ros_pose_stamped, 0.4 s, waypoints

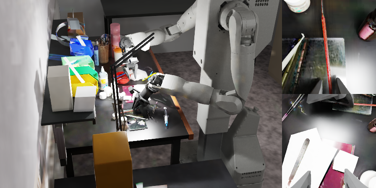R 500 -117 138, -12 55 -82, 98 21 -1, 37. L 516 50 24, 62 2 -79, 3 -100 0, 15. Camera 785 1741 1131, -15 -85 -51, -98 18 0
right_pose: {position: {x: 0.5000, y: -0.1168, z: 0.1383}, orientation: {x: -0.602, y: -0.741, z: -0.184, w: 0.232}}
right_gripper: {position: 0.0369}
left_pose: {position: {x: 0.5160, y: 0.0498, z: 0.0238}, orientation: {x: -0.945, y: -0.015, z: -0.327, w: 0.006}}
left_gripper: {position: 0.0150}

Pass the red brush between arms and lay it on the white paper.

right_gripper: {position: 0.0379}
left_pose: {position: {x: 0.5079, y: 0.0527, z: 0.0134}, orientation: {x: -0.947, y: -0.017, z: -0.321, w: 0.009}}
left_gripper: {position: 0.0001}
